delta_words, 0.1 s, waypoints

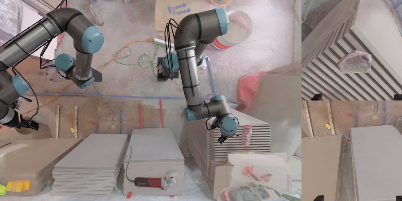R -617 950 -148, 0 89 -45, 99 -5 -10, 87. L 487 1076 -208, 38 88 -30, 64 -1 77, 88. Camera 1183, 2 100 0, 100 -2 0

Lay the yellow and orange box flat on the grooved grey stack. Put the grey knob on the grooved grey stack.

R left 79 up 30 near 76 tipaway 7 cw 21 tipright 3 L right 0 tipaway 0
